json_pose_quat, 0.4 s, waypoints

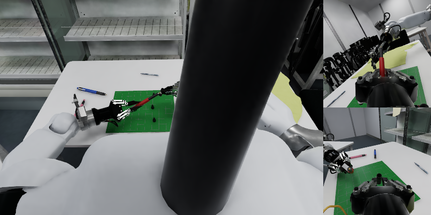R 579 30 90, 28 87 -40, 93 -35 -10, 13. L 509 119 87, 39 -92 -6, -84 -33 -43, 15. Camera -102 29 688, 70 1 -71, -2 -100 -3
{"right": {"position": [0.579, 0.030, 0.090], "rotation": [0.345, -0.702, -0.455, -0.426], "gripper": 0.013}, "left": {"position": [0.509, 0.119, 0.087], "rotation": [0.244, 0.502, -0.525, 0.642], "gripper": 0.015}}

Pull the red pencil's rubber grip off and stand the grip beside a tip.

{"right": {"position": [0.613, 0.050, 0.038], "rotation": [0.266, -0.698, -0.585, -0.315], "gripper": 0.000}, "left": {"position": [0.509, 0.119, 0.088], "rotation": [0.244, 0.502, -0.525, 0.643], "gripper": 0.000}}
